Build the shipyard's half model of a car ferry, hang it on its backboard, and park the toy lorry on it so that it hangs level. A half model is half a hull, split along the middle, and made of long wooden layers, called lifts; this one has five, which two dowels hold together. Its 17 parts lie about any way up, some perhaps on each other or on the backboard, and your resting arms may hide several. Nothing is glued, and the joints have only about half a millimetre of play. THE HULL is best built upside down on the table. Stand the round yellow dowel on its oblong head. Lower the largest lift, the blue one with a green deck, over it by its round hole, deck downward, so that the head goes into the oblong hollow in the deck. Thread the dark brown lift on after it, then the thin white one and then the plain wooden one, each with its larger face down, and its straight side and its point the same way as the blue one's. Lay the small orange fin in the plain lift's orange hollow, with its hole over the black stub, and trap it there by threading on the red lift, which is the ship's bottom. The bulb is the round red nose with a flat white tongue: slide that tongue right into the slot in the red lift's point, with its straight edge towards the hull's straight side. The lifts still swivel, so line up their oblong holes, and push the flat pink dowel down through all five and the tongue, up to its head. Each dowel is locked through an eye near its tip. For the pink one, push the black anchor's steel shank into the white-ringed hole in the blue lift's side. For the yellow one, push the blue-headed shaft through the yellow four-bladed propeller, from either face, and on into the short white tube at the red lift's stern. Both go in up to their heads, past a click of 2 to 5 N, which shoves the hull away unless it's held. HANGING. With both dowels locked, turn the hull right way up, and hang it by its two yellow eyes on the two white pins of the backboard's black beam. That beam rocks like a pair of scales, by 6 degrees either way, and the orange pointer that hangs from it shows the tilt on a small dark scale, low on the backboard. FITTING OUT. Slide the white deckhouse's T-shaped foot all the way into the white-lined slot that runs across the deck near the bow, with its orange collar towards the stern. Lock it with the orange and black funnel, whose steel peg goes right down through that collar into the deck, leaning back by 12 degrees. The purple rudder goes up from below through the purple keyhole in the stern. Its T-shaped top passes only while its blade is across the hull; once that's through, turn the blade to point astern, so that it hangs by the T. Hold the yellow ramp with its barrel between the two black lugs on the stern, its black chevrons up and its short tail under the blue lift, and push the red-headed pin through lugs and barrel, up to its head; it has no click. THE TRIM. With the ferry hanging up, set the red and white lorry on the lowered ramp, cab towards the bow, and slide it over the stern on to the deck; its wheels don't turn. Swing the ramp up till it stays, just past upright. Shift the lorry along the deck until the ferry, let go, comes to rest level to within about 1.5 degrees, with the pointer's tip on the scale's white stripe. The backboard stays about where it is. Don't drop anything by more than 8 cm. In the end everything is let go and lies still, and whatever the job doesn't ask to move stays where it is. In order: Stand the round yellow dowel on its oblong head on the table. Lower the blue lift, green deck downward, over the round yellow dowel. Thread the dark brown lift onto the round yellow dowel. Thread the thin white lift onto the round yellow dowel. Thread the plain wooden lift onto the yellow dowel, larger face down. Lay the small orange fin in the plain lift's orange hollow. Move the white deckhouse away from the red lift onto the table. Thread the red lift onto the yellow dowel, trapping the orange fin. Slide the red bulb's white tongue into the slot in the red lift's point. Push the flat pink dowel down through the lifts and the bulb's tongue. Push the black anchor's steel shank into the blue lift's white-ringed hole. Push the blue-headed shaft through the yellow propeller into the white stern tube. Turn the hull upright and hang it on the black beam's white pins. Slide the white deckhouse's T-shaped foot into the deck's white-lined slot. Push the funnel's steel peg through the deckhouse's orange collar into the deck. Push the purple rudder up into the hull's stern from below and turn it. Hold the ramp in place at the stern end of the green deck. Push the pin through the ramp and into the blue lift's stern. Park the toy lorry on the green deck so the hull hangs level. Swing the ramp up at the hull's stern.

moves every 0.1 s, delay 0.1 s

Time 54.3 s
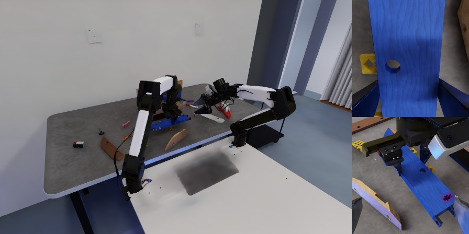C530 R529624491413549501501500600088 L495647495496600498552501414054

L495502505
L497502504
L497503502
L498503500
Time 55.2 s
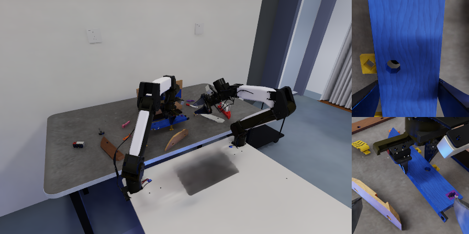C530 R529624491413549501501500600088 L494649496495600497551500414054

L500506501
L499508500
L499508500
L499505501
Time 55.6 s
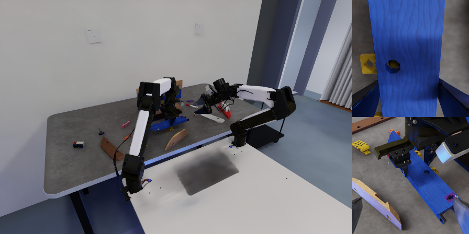C530 R529624491413549501501500600088 L494652496495600496551499414054

hold
hold
hold
hold
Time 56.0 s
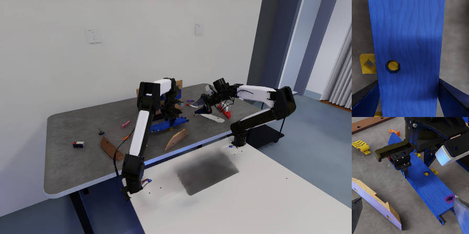C530 R529624491413549501501500600088 L494652496496600497551500414054

hold
hold
hold
L500504500
L500509500
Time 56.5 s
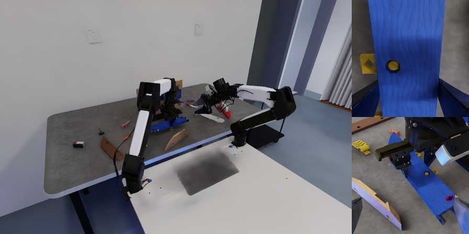C530 R529624491413549501501500600088 L494652496496600497551500414054

L500511500
L500511500
L500511500
L500512499
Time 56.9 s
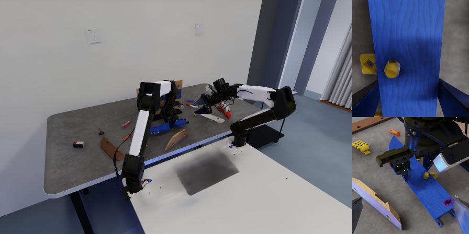C530 R529624491413549501501500600088 L494656496496600497551500414054

L500508500
L500507500
L500507500
L499508499
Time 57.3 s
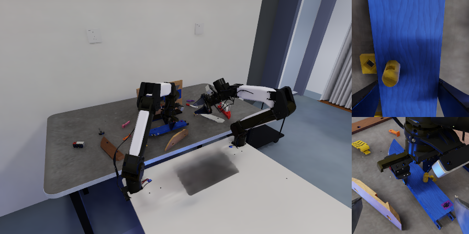C530 R529624491413549501501500600088 L494659496496600497551500414054

L499509499
L499509499
L500509499
L500506499
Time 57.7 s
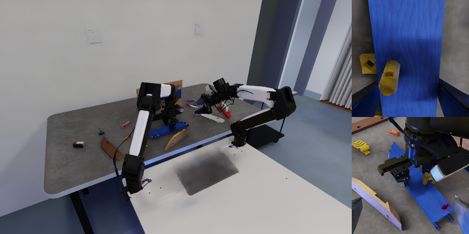C530 R529624491413549501501500600088 L494661496496600497551500414054

L500504499
L499502499
L499502499
L500502499
L500502499
hold
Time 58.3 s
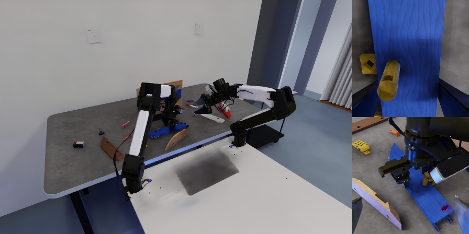C530 R529624491413549501501500600088 L494662496496600497551500414054

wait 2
L499503500500500501490
L499505500
L499506501
L499506501
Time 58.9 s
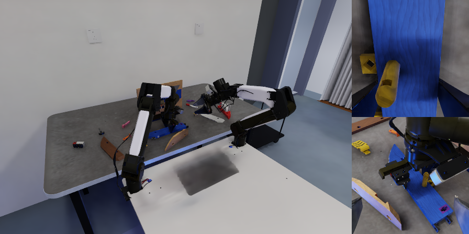C530 R529624491413549501501500600088 L493664496495600497551500414054

L499504501
L499503500
L499503500
L499502500
L499502500
L499503500
L499502500
L499502500
L500502500
L500502500
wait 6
L500501500500500501514
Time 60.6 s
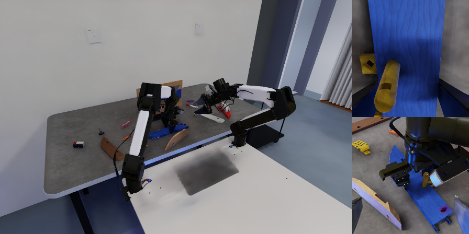C530 R529624491413549501501500600088 L494664496495600497551500414054

L500502500500500501513
L500501500500500501511
L501499498
L501500497
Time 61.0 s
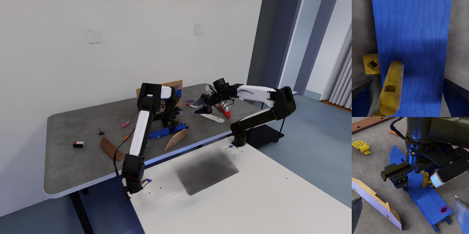C530 R529624491413549501501500600088 L493665497494600498551502414066

L501500498
L501500498
L501500498
L501500498
L501500498
hold
L502488499
L502477500
L488470502501493499510
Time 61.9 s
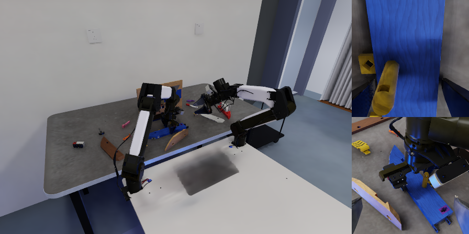C530 R529624491413549501501500600088 L494662496494600496550500413066

L473469503502486499510
L462476501502481500506
L459483500503480500500
L472490500503486500500
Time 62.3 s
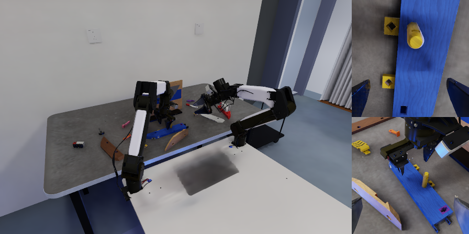C530 R529624491413549501501500600088 L482655495495600495566499425076

L473492501503486500500
L469491499504483500500
L473491501504486500500
L471491500504485500500
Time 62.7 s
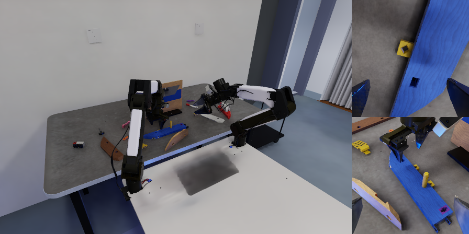C530 R529624491413549501501500600088 L472654492496600494579499438076

L469492496503483500500
L474492498503486501500
L472492497504485501500
L470493492504482501500
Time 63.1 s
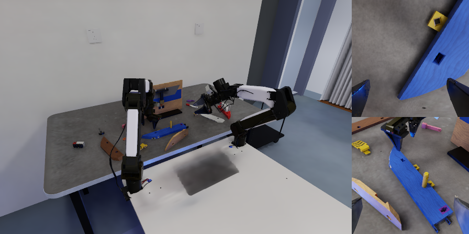C530 R529624491413549501501500600088 L464654489498600494588499453076

L475492496504486501500
L473492496504485501500
L471493491504483501500
L475493494503486502500
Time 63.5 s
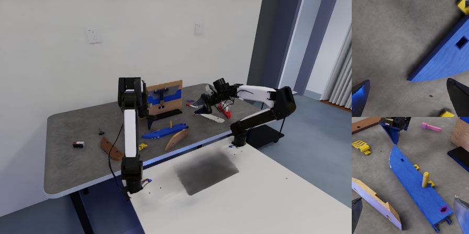C530 R529624491413549501501500600088 L454653485499600494596499472076

L475493493504485502500
L473494488503483501500
L465493483504478502500
L466494482504477502500
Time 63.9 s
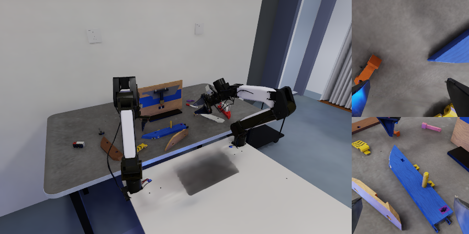C530 R529624491413549501501500600088 L444653478500600494600500494076

L469494481504478502500
L470495481504478502500
L472495480504478502500
L473496479504478502500
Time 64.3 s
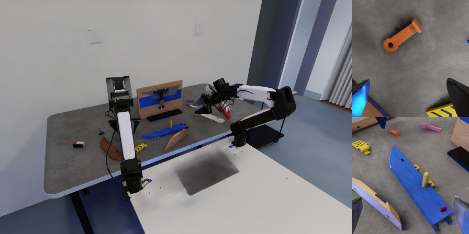C530 R529624491413549501501500600088 L435653468501600495598500521076

L474496478503478502500
L476497477503478503500
L484496487503486503500
L486496489503487503500
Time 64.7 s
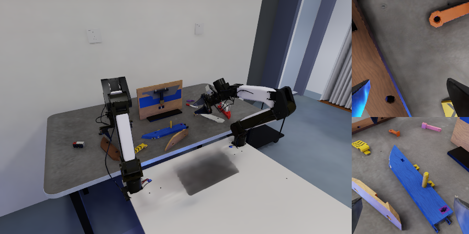C530 R529624491413549501501500600088 L428653459502600495589500545076

L485497488503487503500
L484496486503486503500
L488495493503491503500
L489496495503492503500
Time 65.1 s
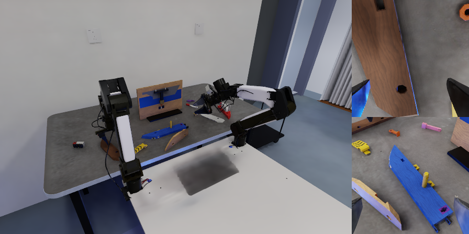C530 R529624491413549501501500600088 L425654453503600496582500557076

L490497494503492503500
L490496494502492503500
L490495496502494504500
L491496496502494503500
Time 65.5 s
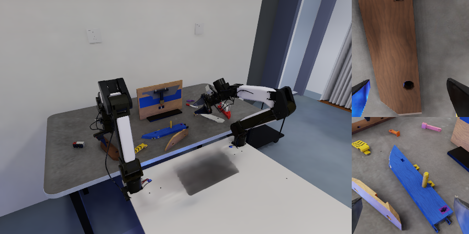C530 R529624491413549501501500600088 L424655450503600497577500563076

L490496495502494503500
L490496495502494503500
L491495497503495504500
L493495500503497504500
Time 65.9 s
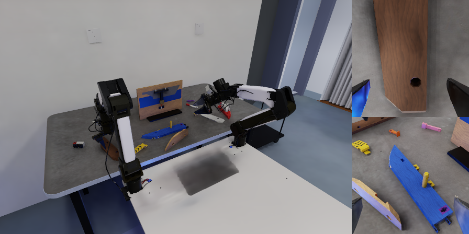C530 R529624491413549501501500600088 L423655448503600497574500568076

L493495503502498503500
L493495503502499503500
L493494503502499503500
L493494503502499503500
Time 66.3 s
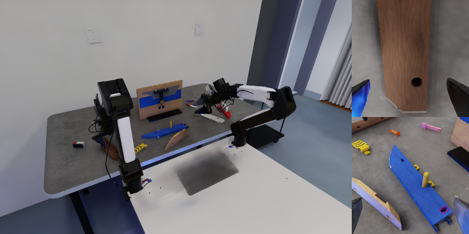C530 R529624491413549501501500600088 L423655448503600498573500568076

L495495502501500503500
L496497501
L497499500
hold
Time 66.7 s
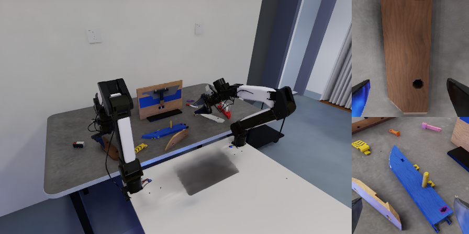C530 R529624491413549501501500600088 L422654448501600499573500569076

hold
hold
L499509500501500500500
L499516501
L500514501
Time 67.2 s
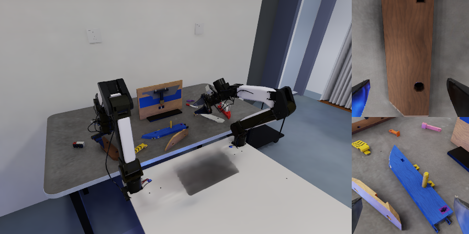C530 R529624491413549501501500600088 L421656448500600500572500569076

L500512501
L500511500
L501510500
L501508500
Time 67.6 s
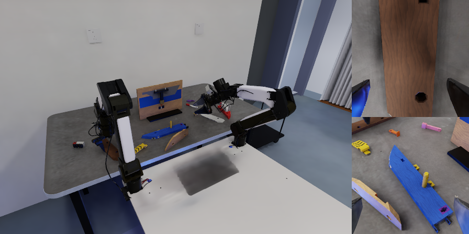C530 R529624491413549501501500600088 L421660448500600500572500569076

L501508500
L501507500
L501508500
L501508500
